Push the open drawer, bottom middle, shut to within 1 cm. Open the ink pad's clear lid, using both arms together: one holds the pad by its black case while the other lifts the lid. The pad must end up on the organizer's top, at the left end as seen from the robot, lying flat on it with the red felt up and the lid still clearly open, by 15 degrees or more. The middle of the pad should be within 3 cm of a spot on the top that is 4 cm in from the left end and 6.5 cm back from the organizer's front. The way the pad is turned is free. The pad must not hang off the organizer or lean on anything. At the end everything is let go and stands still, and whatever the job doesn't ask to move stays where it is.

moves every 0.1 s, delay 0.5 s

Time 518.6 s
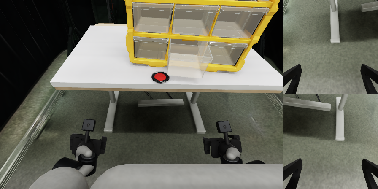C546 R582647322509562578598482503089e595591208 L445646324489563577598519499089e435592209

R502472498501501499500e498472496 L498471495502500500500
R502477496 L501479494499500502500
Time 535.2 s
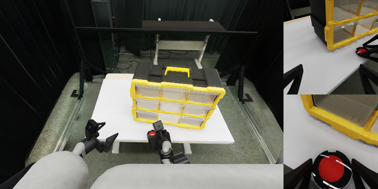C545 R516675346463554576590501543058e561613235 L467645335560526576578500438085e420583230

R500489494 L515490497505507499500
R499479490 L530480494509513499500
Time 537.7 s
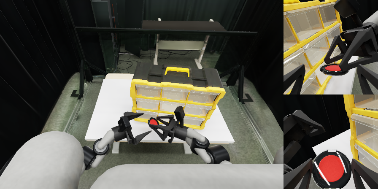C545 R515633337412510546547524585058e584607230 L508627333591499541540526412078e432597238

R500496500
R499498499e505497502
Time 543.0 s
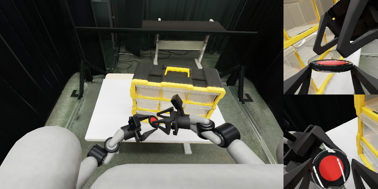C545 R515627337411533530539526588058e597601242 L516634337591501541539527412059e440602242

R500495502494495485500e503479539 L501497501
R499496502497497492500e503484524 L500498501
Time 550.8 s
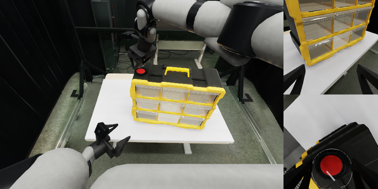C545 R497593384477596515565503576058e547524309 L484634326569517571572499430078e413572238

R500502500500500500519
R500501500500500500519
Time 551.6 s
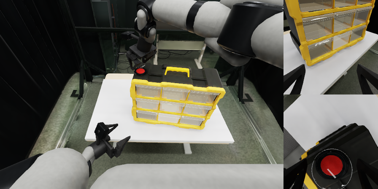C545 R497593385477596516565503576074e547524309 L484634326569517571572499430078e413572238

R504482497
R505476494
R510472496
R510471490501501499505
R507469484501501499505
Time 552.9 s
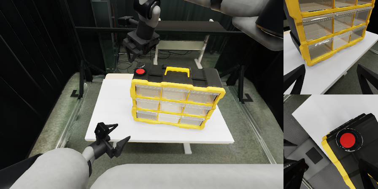C545 R497574371476596514564505577079e558515307 L484634326569517571572499430078e413572238

R502499501
hold
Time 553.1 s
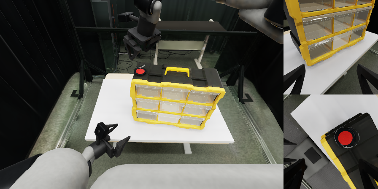C545 R498572371477596516564503577079e559513305 L484634326569517571572499430078e413572238

hold
hold
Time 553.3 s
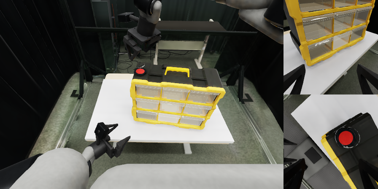C545 R498572371477596516564503577079e559513305 L484634326569517571572499430078e413572238

hold
hold
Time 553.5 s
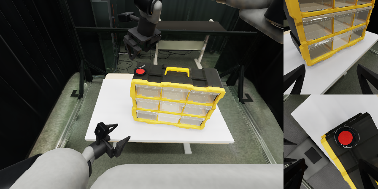C545 R498572371477596516564503577079e559513305 L484634326569517571572499430078e413572238

hold
hold
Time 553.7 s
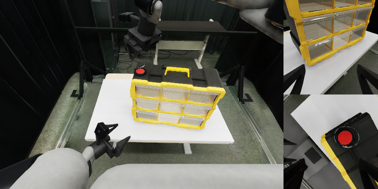C545 R498572371477596516564503577079e559513305 L484634326569517571572499430078e413572238

hold
hold
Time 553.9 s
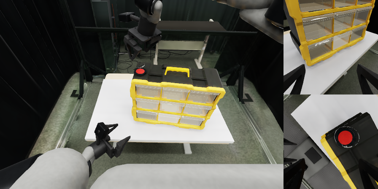C545 R498572371476596516564503577079e559513305 L484634326569517571572499430078e413572238

hold
hold
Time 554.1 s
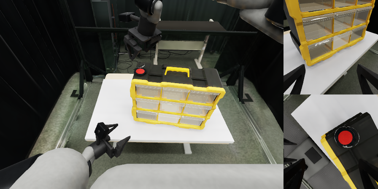C545 R498572371476596516564503577079e559513305 L484634326569517571572499430078e413572238

hold
hold
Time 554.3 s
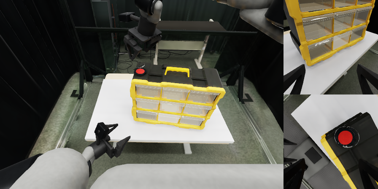C545 R498572371476596516564503577079e559513305 L484634326569517571572499430078e413572238

hold
hold
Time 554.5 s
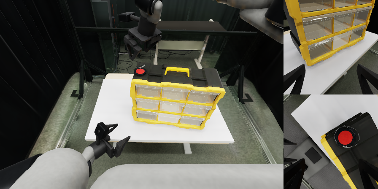C545 R498572371476596515564503577079e559513305 L484634326569517571572499430078e413572238

done
